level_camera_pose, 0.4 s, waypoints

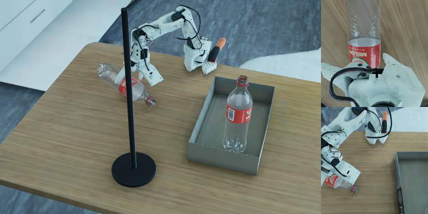R -82 890 1203, -5 100 0, 72 3 70, 92. Camera 946, 0 64 77, 100 1 0
R479722551495600500572503570092

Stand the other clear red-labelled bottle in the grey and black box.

R479729550498600502572500570067
